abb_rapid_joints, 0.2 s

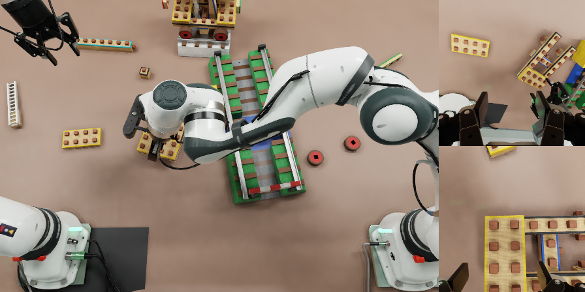R joints 35 57 49 -80 -51 132 19, 271 216 99, 7 25 -97, 96 -27 0, 87. L joints -18 -14 10 -123 -12 97 -25, 415 424 339, -23 -23 -94, 35 -93 14, 61. Camera -93 19 1035, 35 1 -94, 0 -100 -1
T_ROB_R: MoveAbsJ [34.5,57.0,48.6,-79.9,-50.8,131.6,19.4], vmax, fine, tool0;
T_ROB_R: g_MoveTo 87.2;
T_ROB_L: MoveAbsJ [-17.6,-13.9,10.4,-123.2,-11.8,97.4,-24.6], vmax, fine, tool0;
T_ROB_L: g_MoveTo 60.8;

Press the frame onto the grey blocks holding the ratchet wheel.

T_ROB_R: MoveAbsJ [34.4,56.9,48.5,-80.4,-50.8,131.7,19.2], vmax, fine, tool0;
T_ROB_R: g_MoveTo 87.5;
T_ROB_L: g_MoveTo 61.3;
